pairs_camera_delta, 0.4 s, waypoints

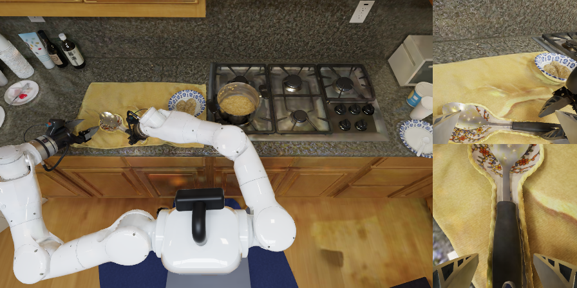R -377 -46 1189, -52 12 84, 50 -76 42, 46. L -512 -84 1030, 45 -50 75, 89 32 -32, 85. Camera 1075, 1 -48 -87

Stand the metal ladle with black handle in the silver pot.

R: position x=-1 y=+3 z=+6 rotation rx=+0.0 ry=+0.0 rz=-0.1 grip=-46 | L: position x=+0 y=+0 z=+0 rotation rx=+0.0 ry=+0.1 rz=+0.0
